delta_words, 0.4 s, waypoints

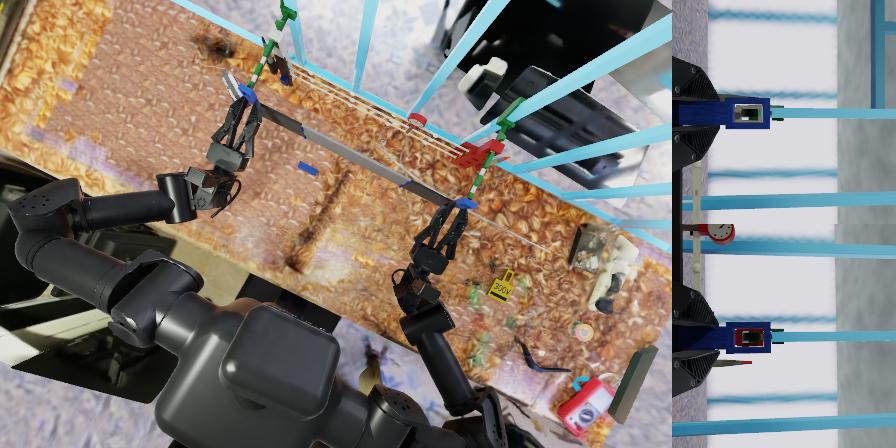R 285 763 21, 44 -17 88, 89 1 -45, 22. L -195 759 262, 44 -17 88, 90 1 -44, 22. Camera 996, 0 100 -2, 100 0 0

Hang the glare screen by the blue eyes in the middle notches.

R right 6 away 14 tipaway 0 close 22 L right 7 up 1 away 13 tipaway 0 close 22
